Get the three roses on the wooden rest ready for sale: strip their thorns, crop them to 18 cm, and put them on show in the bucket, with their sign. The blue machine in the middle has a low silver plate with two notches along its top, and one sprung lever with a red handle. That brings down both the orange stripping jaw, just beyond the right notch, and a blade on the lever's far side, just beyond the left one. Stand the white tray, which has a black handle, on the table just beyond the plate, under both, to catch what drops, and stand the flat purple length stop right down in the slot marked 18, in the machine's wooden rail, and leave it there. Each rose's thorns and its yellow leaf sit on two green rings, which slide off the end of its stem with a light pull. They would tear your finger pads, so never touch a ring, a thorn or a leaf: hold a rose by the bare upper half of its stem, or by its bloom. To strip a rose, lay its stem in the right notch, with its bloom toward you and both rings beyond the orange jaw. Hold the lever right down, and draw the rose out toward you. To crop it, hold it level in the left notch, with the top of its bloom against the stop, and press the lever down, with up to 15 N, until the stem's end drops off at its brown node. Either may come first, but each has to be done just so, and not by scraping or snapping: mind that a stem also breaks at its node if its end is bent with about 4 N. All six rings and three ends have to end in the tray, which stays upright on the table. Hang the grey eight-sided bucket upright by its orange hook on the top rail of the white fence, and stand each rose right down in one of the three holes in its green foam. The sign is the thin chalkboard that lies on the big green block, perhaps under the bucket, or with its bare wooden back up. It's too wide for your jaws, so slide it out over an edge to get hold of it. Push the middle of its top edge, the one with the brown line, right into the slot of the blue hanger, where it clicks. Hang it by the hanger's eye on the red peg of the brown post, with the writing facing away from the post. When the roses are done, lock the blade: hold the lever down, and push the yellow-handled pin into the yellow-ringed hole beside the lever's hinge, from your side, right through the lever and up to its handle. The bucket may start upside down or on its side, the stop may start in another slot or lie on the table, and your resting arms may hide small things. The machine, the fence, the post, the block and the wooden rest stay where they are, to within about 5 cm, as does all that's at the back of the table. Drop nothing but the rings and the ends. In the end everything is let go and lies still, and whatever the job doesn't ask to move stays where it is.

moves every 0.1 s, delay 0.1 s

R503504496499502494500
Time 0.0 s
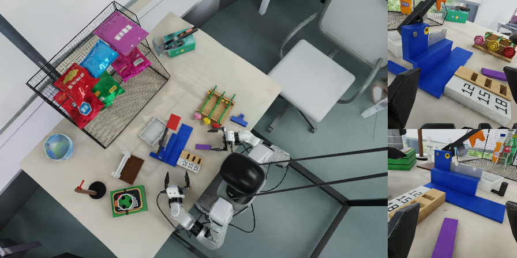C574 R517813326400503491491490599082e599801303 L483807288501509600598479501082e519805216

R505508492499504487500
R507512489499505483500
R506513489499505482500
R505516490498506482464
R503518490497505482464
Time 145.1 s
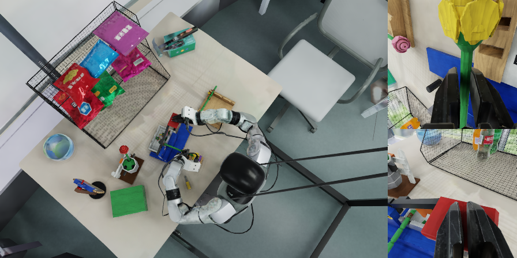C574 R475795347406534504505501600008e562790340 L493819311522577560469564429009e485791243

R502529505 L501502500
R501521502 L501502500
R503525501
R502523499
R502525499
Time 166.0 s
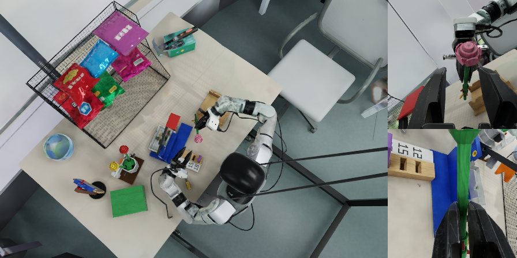C574 R501795332431552450428443540009e578774344 L497784307557473577574558466030e497805241

R493483478490492508492
R494484480491493507492
R493484479491493508492
R495488485493495506492
R496489486493494506492
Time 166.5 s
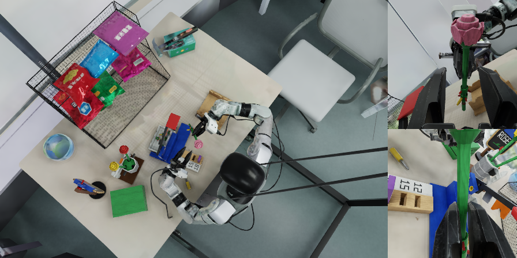C574 R498790324432539438429441540009e575778344 L497784307557473577574558466030e497805241

R497490488493495505492
R497491490494495504492
R497492491494496504492
R497492491494496504492
R497492491494496504492
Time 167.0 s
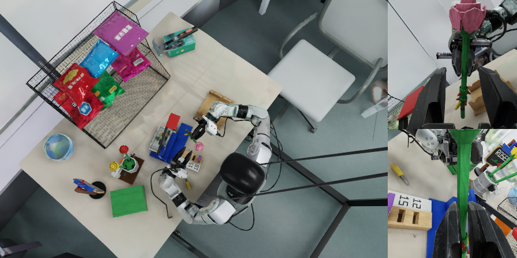C574 R497788319435531431430441539009e572780344 L497784307557473577574558466030e497805241

R498492493495497504492
R498493495497498503492
R499494497498499502492
R499495498
R499495498
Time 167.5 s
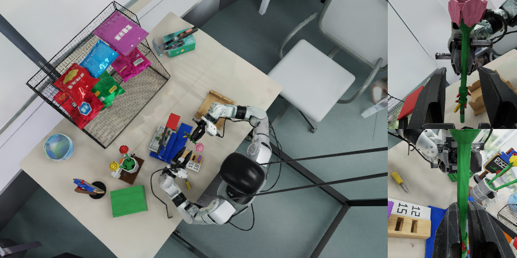C574 R497787318436528428430440539009e571782344 L497784307557473577574558466030e497805241

R499495498
R499495498
R500496499
R500498499
hold
hold
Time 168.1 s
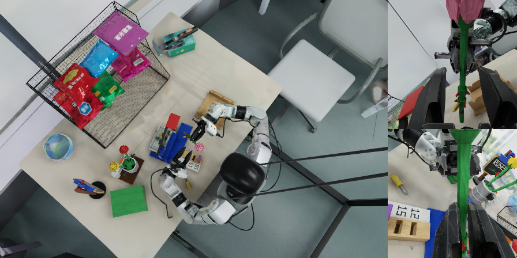C574 R497786318436526428430440540009e571782344 L497784307557473577574558466030e497805241

hold
hold
L507495506
L514492510
L517492511
L515494511
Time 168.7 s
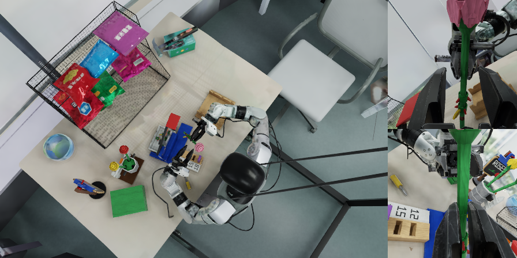C574 R497786317436526428430440540009e571782344 L500782309557472577574558467030e498805242

L511495511
L509496511
L507496509
L507497508
L507497507
